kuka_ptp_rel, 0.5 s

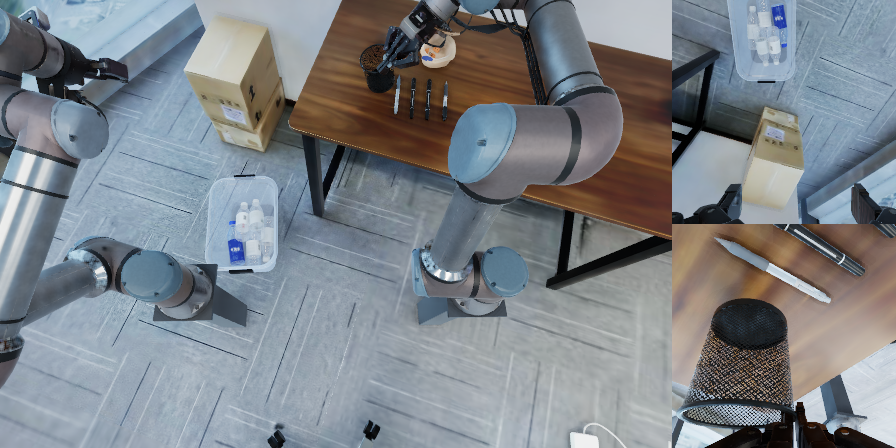R joints 87 -76 82 -74 -55 -120, 517 -148 141, -27 60 -75, -93 -37 4, 5. L joints 72 -126 111 -103 -81 -16, 378 472 267, 49 0 -87, -1 100 -1, 87. Camera -201 -16 909, 35 0 -94, -1 -100 0

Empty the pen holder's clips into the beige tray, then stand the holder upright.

R: PTP_REL {A1 -0.23, A2 1.02, A3 4.12, A4 -2.55, A5 2.42, A6 -2.29}
R: GRIP(0.1)
L: GRIP(87.5)
